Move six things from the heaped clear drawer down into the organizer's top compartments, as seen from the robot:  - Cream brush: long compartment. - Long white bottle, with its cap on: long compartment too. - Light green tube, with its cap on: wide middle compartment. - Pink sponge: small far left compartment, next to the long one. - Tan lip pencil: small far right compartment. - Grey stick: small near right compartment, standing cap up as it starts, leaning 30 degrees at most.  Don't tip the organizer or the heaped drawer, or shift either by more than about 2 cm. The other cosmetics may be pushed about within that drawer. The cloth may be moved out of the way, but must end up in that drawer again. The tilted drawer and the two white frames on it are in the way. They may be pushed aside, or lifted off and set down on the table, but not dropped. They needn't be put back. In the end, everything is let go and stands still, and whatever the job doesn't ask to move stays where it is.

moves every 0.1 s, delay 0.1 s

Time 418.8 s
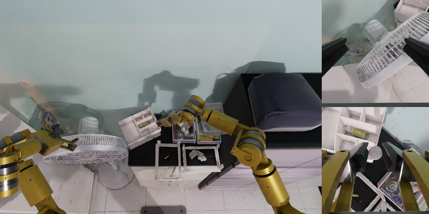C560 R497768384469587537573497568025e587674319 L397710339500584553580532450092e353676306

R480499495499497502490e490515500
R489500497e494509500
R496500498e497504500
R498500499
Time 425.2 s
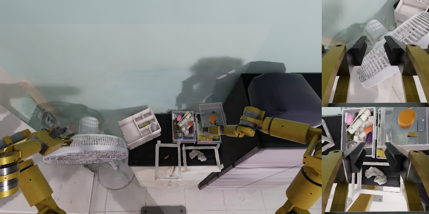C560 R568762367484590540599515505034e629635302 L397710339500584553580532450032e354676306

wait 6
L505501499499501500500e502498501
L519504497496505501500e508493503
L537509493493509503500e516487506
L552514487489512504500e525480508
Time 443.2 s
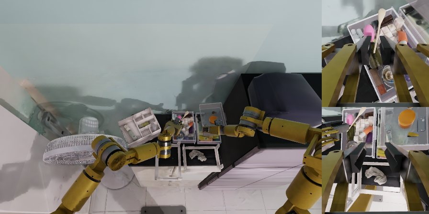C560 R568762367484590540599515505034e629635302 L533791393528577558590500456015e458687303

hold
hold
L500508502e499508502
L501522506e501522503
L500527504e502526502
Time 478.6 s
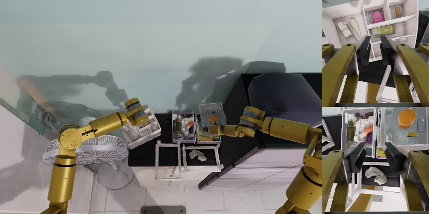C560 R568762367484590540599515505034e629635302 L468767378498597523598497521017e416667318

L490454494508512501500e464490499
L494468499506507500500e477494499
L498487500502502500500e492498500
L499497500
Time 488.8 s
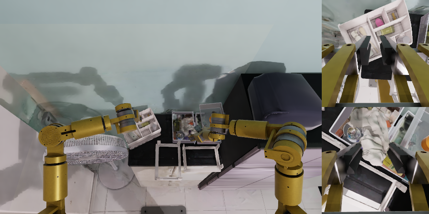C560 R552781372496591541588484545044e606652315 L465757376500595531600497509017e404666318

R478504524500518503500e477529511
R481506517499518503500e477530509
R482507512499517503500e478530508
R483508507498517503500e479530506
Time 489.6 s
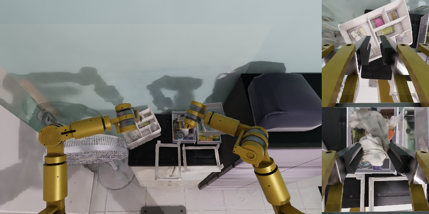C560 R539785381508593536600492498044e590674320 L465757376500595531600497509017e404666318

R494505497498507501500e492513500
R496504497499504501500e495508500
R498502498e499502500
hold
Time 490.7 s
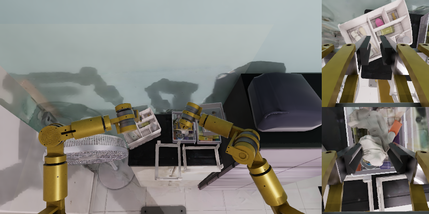C560 R539795381509594533599493492044e587682322 L465757376500595531600497509017e404666318

R501506499
hold
hold
hold
R500500500500500500522
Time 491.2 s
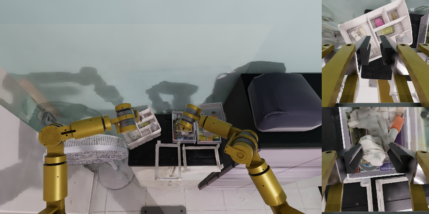C560 R539796381509594533599493492044e587685322 L465757376500595531600497509017e404666318

R500500500500500500522
R500500500500500500516
hold
hold
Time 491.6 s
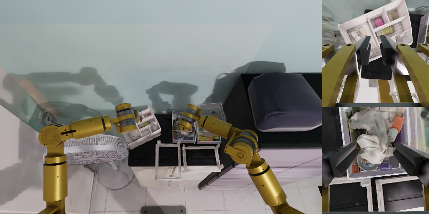C560 R539796381509594533599493492064e587683322 L465757376500595531600497509017e404666318

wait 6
R498482495e502487498
R496444482e506458492
R496416472e509436484
R498425477e509444483
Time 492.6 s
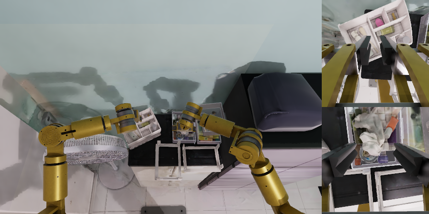C560 R538778373510594532599493492064e589674320 L465757376500595531600497509017e404666318

R499462492e505473490
R500490500
hold
hold
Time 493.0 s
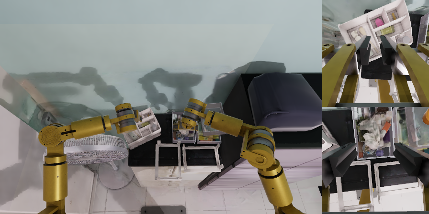C560 R538768371509594534599493492064e590664317 L465757376500595531600497509017e404666318

hold
hold
hold
hold
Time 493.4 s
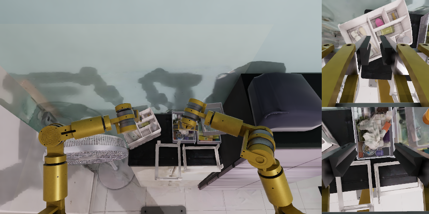C560 R538768371509594534599493492064e590664317 L465757376500595531600497509017e404666318

hold
hold
hold
hold
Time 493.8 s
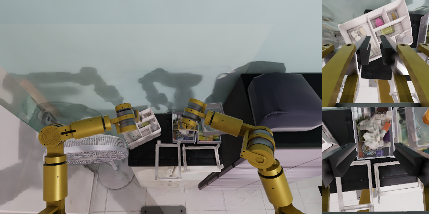C560 R538768371509594534599493492064e590664317 L465757376500595531600497509017e404666318

hold
hold
hold
hold
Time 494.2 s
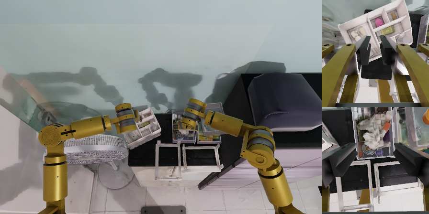C560 R538768371509594534599493492064e590664317 L465757376500595531600497509017e404666318

done
